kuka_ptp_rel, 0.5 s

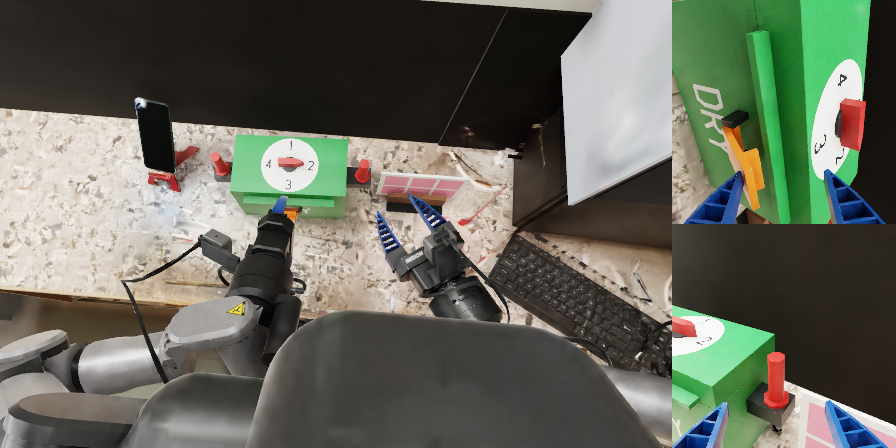R joints -20 -59 75 -121 73 44 21, 351 -69 188, 82 53 -19, 54 -84 0, 59. L joints -11 43 -61 -136 -29 80 -71, 339 126 158, 82 -4 -58, 58 -3 82, 50. Camera 125 17 914, 26 2 -97, 8 -100 0

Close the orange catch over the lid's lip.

R: GRIP(59.9)
L: PTP_REL {A1 -1.60, A2 -0.01, A3 1.47, A4 0.73, A5 2.44, A6 -0.27, A7 0.51}
L: GRIP(50.0)
